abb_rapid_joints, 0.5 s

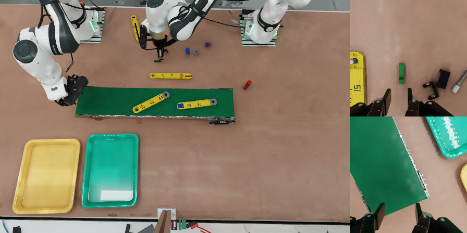R joints -50 1 62 -135 -3 136 -51, 490 -420 163, 0 1 -100, 90 -43 -1, 53. L joints -63 28 -9 -114 9 141 10, 189 -52 59, 1 1 -100, -100 -3 -2, 31. Camera 865 19 1036, -32 1 -95, -1 100 1
T_ROB_R: MoveAbsJ [-49.9,1.1,61.9,-134.7,-2.8,135.6,-50.5], vmax, fine, tool0;
T_ROB_R: g_MoveTo 52.7;
T_ROB_L: MoveAbsJ [-63.0,27.7,-8.9,-113.8,8.8,140.8,10.3], vmax, fine, tool0;
T_ROB_L: g_MoveTo 30.6;

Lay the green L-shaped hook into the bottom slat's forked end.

T_ROB_L: MoveAbsJ [-62.6,29.6,-9.3,-112.2,8.4,141.5,11.2], vmax, fine, tool0;
T_ROB_L: g_MoveTo 30.8;
